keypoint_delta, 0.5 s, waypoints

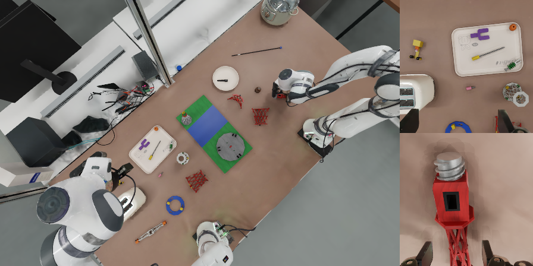R 666 1157 431, 53 84 -7, 14 0 99, 57. L -331 692 -85, -10 99 5, 74 4 67, 84. Camera 1181, 0 99 14, 100 0 0

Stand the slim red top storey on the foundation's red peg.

R497504502500499494502500503
